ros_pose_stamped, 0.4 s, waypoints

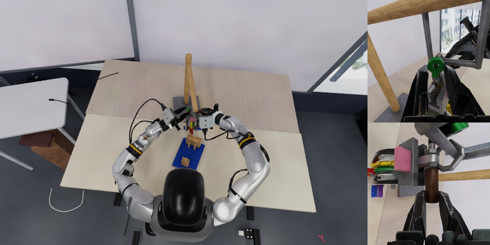R 424 -63 231, 62 59 -51, 58 9 81, 16. L 406 13 256, 62 -78 9, -77 -63 -12, 19. Camera -91 8 1041, 49 1 -87, 7 -100 2
right_pose: {position: {x: 0.4239, y: -0.0633, z: 0.2307}, orientation: {x: 0.474, y: 0.730, z: 0.480, w: 0.112}}
right_gripper: {position: 0.0158}
left_pose: {position: {x: 0.4058, y: 0.0129, z: 0.2565}, orientation: {x: 0.589, y: -0.329, z: 0.685, w: 0.277}}
left_gripper: {position: 0.0192}

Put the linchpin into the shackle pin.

right_pose: {position: {x: 0.4238, y: -0.0631, z: 0.2307}, orientation: {x: 0.474, y: 0.730, z: 0.480, w: 0.112}}
right_gripper: {position: 0.0000}
left_pose: {position: {x: 0.4077, y: 0.0131, z: 0.2467}, orientation: {x: 0.588, y: -0.332, z: 0.683, w: 0.278}}
left_gripper: {position: 0.0083}
